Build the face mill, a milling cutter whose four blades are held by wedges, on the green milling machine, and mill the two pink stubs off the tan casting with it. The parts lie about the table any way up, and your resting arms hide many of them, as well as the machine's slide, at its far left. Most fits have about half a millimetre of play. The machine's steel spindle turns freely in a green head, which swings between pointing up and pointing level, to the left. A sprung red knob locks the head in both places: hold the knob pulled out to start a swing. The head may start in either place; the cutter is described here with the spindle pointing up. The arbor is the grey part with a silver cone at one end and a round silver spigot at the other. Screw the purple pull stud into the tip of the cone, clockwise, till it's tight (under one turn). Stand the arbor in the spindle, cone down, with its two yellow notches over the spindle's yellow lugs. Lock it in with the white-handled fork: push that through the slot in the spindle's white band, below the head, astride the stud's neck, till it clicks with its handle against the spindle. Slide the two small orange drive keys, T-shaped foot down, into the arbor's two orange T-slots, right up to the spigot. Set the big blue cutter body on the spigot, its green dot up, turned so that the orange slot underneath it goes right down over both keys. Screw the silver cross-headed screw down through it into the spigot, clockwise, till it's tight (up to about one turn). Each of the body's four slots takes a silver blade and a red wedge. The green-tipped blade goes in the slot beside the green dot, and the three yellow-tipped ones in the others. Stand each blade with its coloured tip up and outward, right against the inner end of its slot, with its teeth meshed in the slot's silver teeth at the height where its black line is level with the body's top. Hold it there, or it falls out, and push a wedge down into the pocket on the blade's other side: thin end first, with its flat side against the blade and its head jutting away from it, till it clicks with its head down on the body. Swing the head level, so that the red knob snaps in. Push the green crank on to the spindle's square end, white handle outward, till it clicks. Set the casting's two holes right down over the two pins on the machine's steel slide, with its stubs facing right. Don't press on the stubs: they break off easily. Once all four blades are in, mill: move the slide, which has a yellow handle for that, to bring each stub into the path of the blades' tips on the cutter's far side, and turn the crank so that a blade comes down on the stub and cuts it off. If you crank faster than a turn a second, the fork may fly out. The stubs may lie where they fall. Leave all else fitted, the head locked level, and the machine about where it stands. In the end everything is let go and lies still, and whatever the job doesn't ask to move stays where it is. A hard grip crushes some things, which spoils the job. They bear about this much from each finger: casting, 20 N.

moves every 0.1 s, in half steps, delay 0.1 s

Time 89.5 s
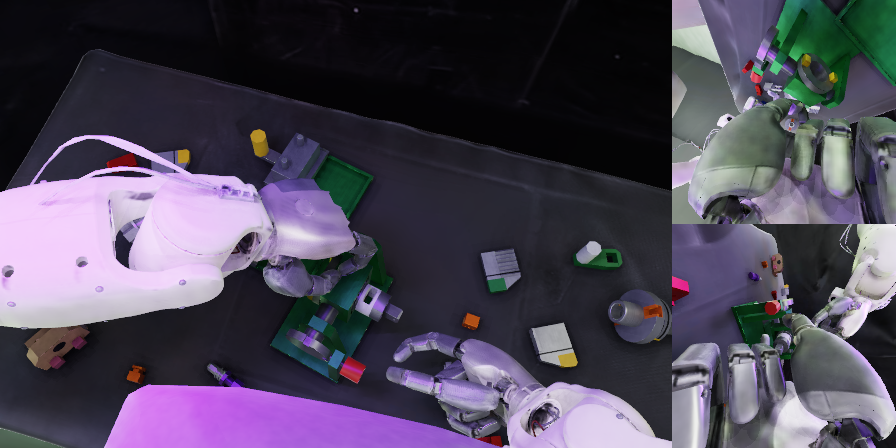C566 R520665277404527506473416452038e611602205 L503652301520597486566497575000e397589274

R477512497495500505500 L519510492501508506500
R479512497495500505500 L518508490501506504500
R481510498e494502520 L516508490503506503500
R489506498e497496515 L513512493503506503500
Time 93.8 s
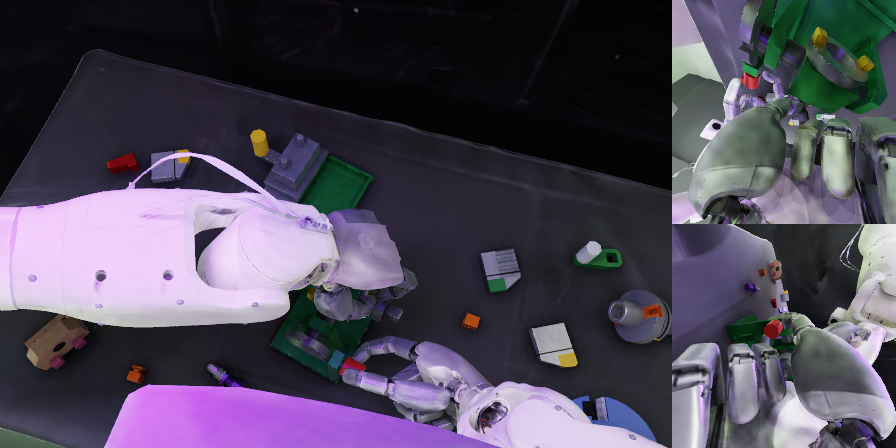C566 R508668277403524505476414455038e608606214 L514662296508599487576502565000e410592282

R494504501
R494504499
R496502499
R498500500500500500463
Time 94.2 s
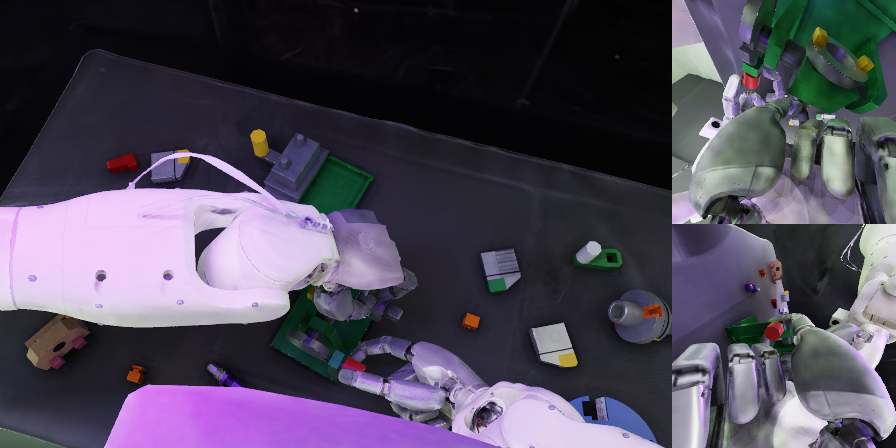C566 R507668277403525505476414455038e607607215 L514662296508599487576502565000e410592282

R500500500500500500463
R500500500500500500483
R500500500500500500483
R500500500500500500483
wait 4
R503500497
R505500497
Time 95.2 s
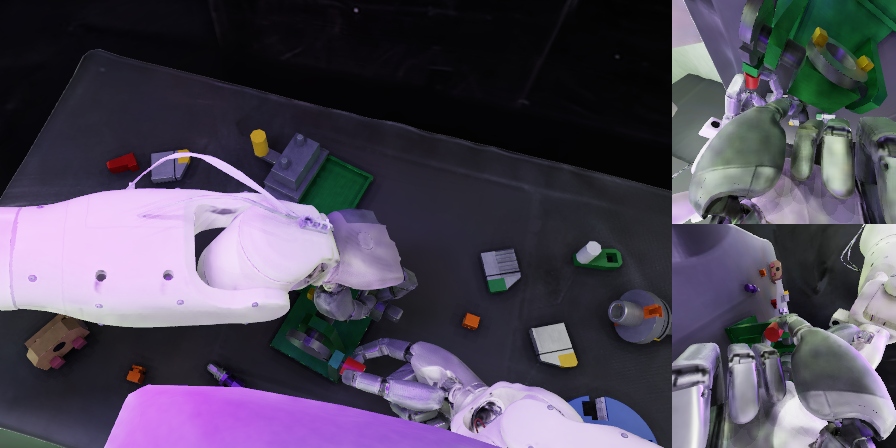C566 R507668277403525505476414455020e607607215 L514662296508599487576502565000e410592282

R505500497
R505500497
R505500497
R507500496
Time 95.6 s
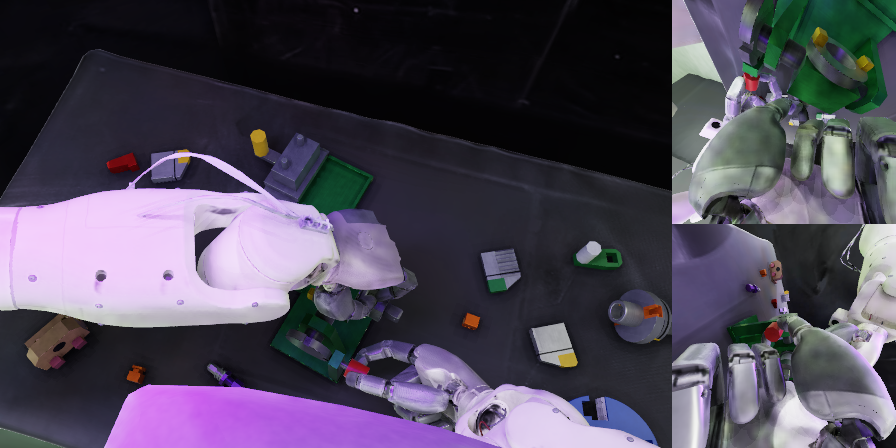C566 R508668277403525505476414455020e608607214 L514662296508599487576502565000e410592282

R503500497
hold
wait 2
L500502498502502500500
L501504496
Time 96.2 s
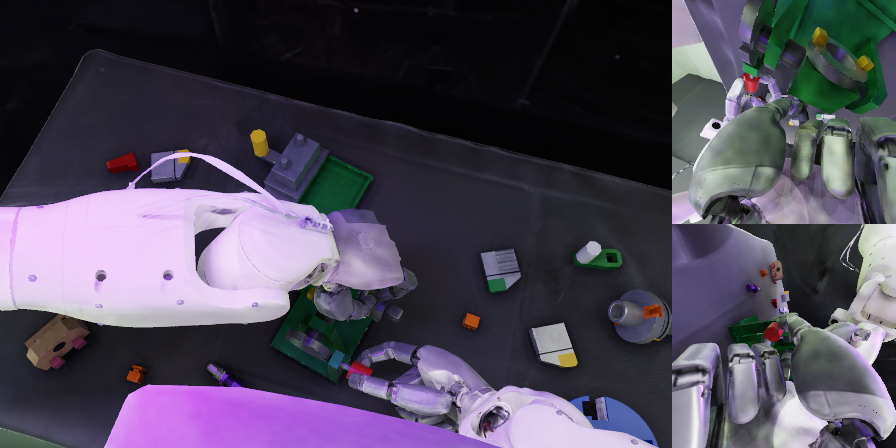C566 R509668276403525505476414455020e608606213 L514662296508599487576502565000e410592282

L501504496
L501504496
L502506498
L502506498
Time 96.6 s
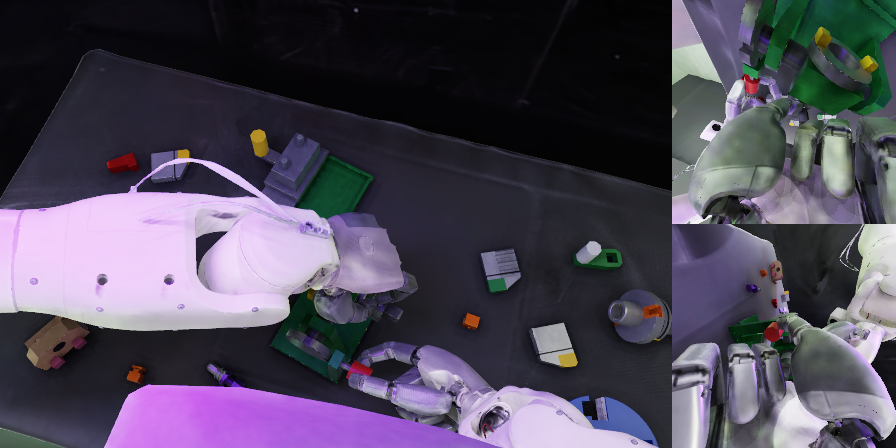C566 R509668276403525505476414455020e608606213 L514663296509599487576502565000e410592282

L502506498
L502506498
L502506500
L502506500
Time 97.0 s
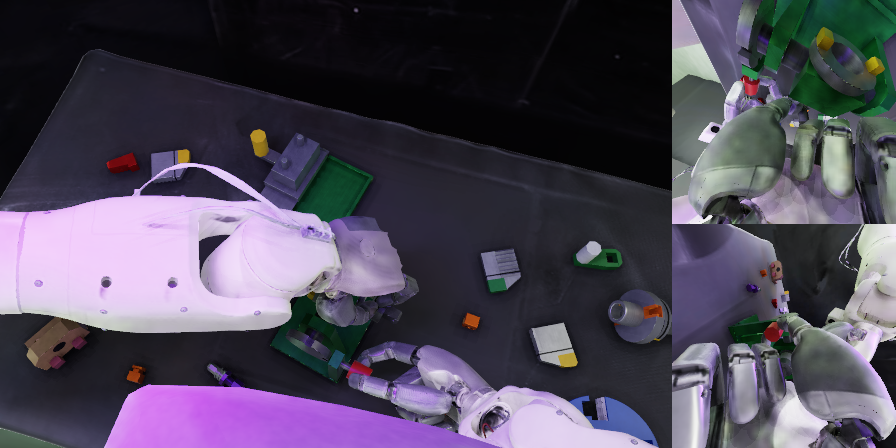C566 R509668276403525505476414455020e608606213 L514664295509599487576502565000e411593282

L502506498
L502508498
L502506500
L502504500
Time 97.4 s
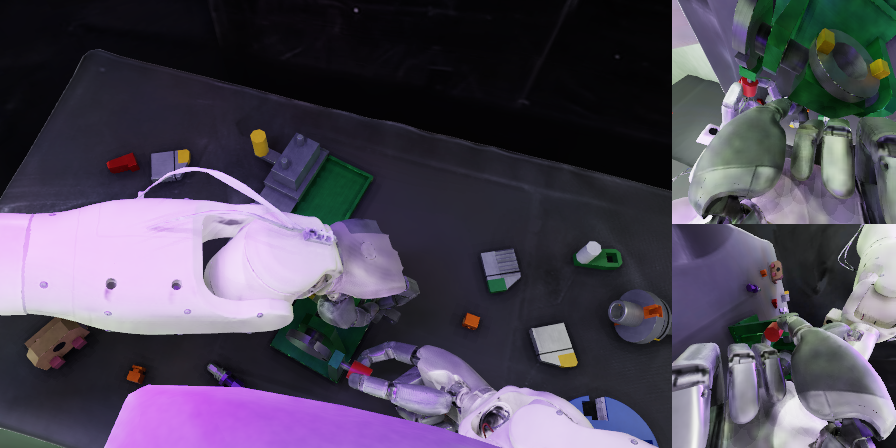C566 R509668276403525505476414455020e608606213 L514665295509599487576502565000e411593282

L502506500
L502508500
L500508498
L500506498
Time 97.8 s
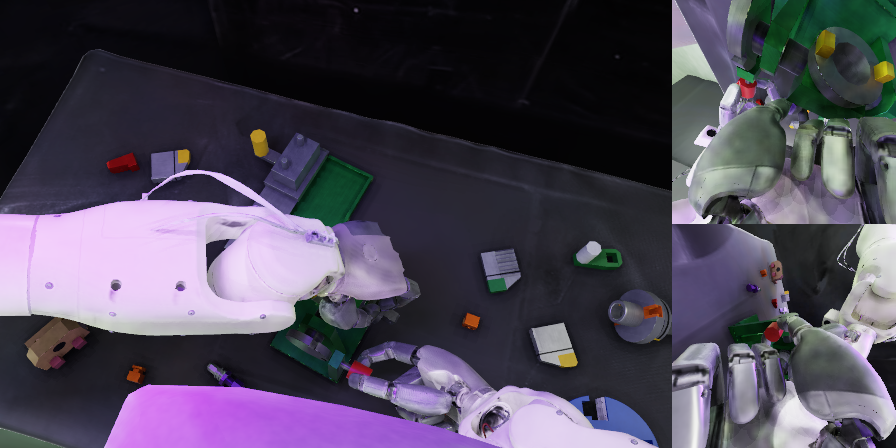C566 R509668276403525505476414455020e608606213 L515666295509599487576502565000e412594282

hold
hold
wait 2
L502492500
L506486499
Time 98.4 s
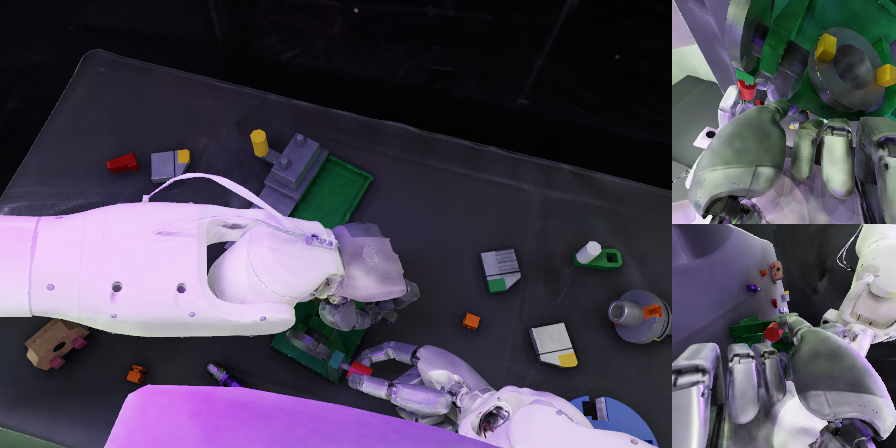C566 R509668276403525505476414455020e608606213 L515667295508599487576502565000e412594282

R498500502 L506484499
L503486497
L502490498
R500500500500500500521 L502490500
